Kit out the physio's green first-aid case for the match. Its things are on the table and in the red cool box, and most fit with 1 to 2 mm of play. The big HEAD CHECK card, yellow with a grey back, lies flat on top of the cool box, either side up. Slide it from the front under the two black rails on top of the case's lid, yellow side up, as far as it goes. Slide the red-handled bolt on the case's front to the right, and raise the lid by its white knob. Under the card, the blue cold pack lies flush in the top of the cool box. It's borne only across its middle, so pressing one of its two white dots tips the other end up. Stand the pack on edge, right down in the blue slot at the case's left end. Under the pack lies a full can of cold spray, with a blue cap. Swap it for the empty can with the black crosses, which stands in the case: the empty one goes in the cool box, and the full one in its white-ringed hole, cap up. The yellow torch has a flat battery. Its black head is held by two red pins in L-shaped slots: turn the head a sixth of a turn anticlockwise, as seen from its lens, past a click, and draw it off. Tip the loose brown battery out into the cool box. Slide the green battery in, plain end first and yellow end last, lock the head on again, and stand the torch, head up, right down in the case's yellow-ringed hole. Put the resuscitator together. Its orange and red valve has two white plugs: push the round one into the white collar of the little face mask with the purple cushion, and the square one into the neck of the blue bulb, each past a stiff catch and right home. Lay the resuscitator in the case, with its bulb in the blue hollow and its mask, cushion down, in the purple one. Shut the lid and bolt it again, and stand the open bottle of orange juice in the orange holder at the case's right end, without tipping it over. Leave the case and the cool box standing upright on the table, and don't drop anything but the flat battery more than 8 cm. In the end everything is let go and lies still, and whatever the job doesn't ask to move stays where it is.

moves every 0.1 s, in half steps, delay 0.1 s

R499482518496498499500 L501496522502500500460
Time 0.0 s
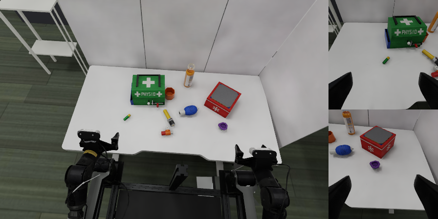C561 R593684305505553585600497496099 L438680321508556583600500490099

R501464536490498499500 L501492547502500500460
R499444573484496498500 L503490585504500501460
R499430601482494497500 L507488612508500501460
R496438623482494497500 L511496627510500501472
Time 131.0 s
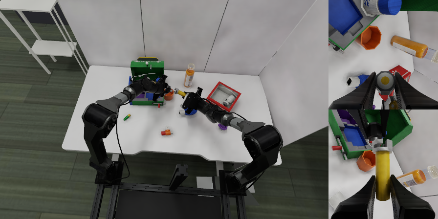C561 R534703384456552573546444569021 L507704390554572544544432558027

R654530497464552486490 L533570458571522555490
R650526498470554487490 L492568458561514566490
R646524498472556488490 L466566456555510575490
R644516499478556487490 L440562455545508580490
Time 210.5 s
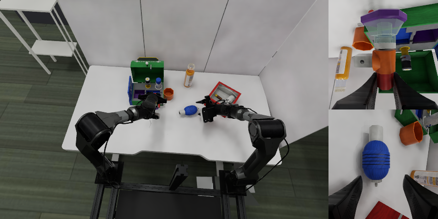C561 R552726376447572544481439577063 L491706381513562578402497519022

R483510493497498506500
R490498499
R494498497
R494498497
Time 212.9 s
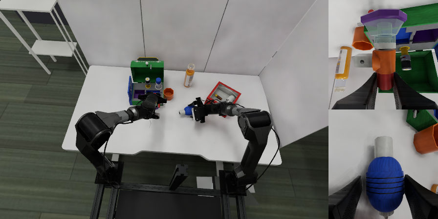C561 R542736377445577533481451585064 L491705381513562578402497519022

R505500509503500494500
R505500509505500495500
R505500509505498495500
R505500507505498495500
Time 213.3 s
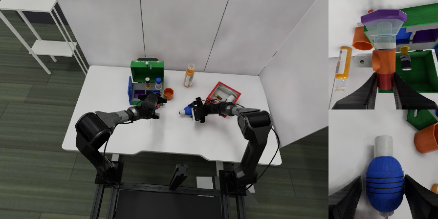C561 R542736377445577533482451585064 L491705381513562578402497519022

R503498507
hold
hold
hold
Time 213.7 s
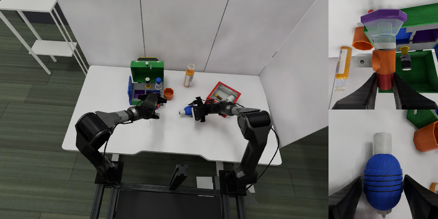C561 R543736378447578534480450584064 L491705381513562578402497519022

hold
R500500500500500500460
R500500500500500500460
R500502498500500500460
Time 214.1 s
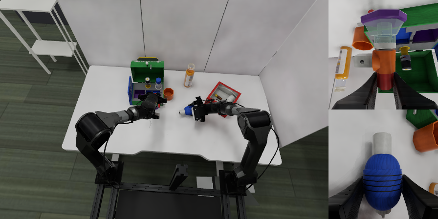C561 R543736379447578534480450584056 L491705381513562578402497519022

R500500498500500500460
R500500498500500500460
R501486496504500503490 L500498502
R501474496510500503490 L499496504502502502490
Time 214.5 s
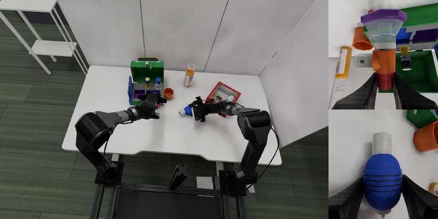C561 R543736379447578534480449584056 L491705381513562578402497519022

R498454484518504503490 L499494504
R494434475524508502490 L501494504
R504434470524526489490 L501494504
R519444470521540479490 L502496502
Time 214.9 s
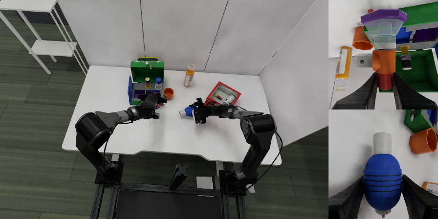C561 R543730375449575541480443580056 L491705381513561578402496520022

R543462470508554471490 L502496502
R561476471497558467490
R559482483492554474490
R539488480482542485490
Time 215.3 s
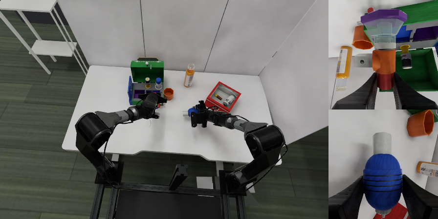C561 R550725370475580555489441580056 L491705382513561578402496520022

R530490472469542489490
R496484473453540501490
R468476473444540512490
R429464489443528528490
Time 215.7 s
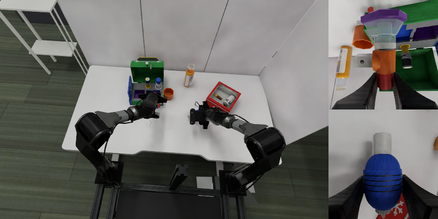C561 R555725365494590543506458590056 L491705382513561578402496520022

R405462498444518538490
R390448518450506549490
R382436533457500554490
R392434548472496552490
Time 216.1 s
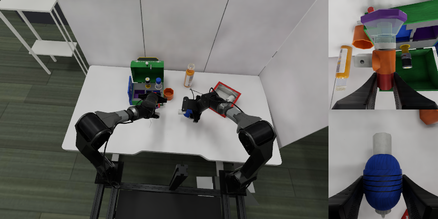C561 R542721364482597518519486597056 L491705382513561578402496520022

R401438556483496546490
R419458540492498529490
R436474525496500516490
R462486510497500506490
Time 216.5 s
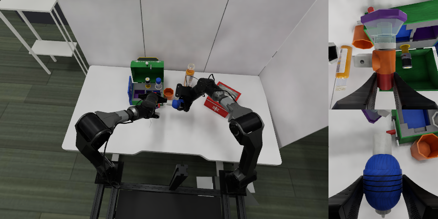C561 R524713373458591505519503598056 L491705382513561578402496520022

R477488503
R490490500
R495490503
R495490503
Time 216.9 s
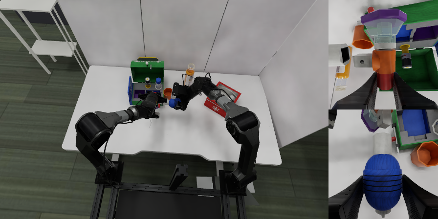C561 R521713373458591503518505598056 L491705382513561578402496520022

R495488503
R495490503
R498492502
R498496500
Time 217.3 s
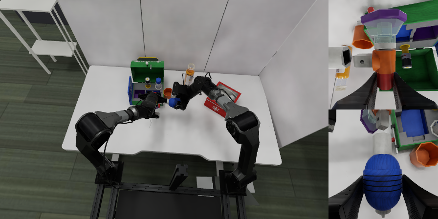C561 R520712374457590504518504598056 L491705382513561578402496520022

hold
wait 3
L502504498500500498490
L502506498
L505508497501500496490
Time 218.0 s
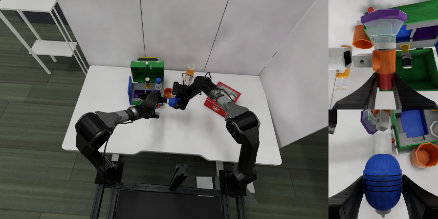C561 R520712374457590504519505598056 L491704382513561578402496520022

L507510495
L507512495
L507514493
L509516493
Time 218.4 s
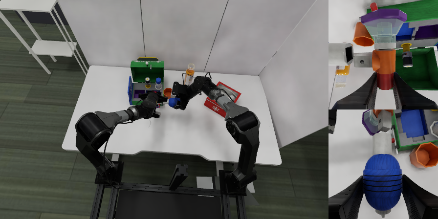C561 R520712374457590504519505598056 L492704382514560579402499519022

L509514493
L509514493
L509512495
L509512495
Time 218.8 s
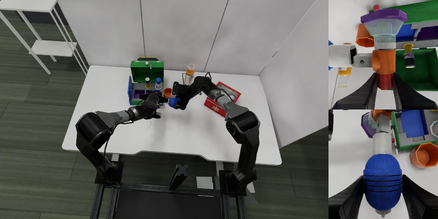C561 R520712374457590504519505598056 L493704382515560579402499520022

L509512497
L511510496
L515510496
L519508495
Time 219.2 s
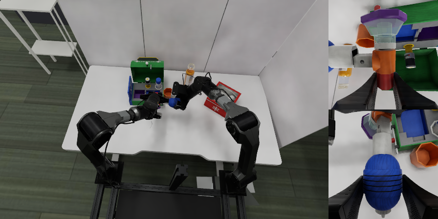C561 R520712373457590504519505598056 L494705382514560579402498519022

L523508493498502500490
L521508493
L519510493
L519508493
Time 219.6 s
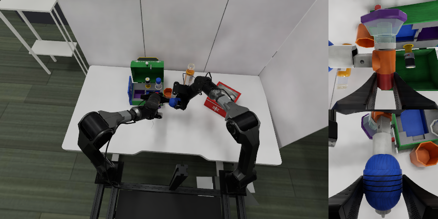C561 R520712373457590504519505598056 L494705382513560579402498518022

L519508493
L519510493
L519508493
L517508494
R496496501 L513506494
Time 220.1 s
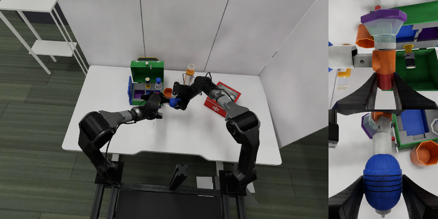C561 R521712373458591503519505598056 L494705382512560579402497518022

R496496501 L511504496
R494496501 L511502496
R493496503 L509502497
R493496503 L509502497
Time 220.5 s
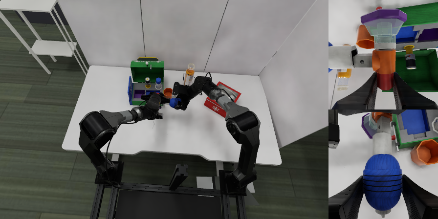C561 R521713373458591503519506598056 L495705381512560579402497518022

R493496503 L509500497
R493496503 L509500497
R494496501 L507500497
R494496501 L507500497
R496496501 L507500497
R496496501 L507502497
R496496501 L507502497
R496496501 L505500497
R496498501 L505500497
R496498501 L507500497
R496496501 L505502497
R496496501 L504500499
R496498501 L504500499
R496498501 L496502499
R496498501 L486502502
R496498501 L479504503
R496498501 L475504502
L476502500
L476502500
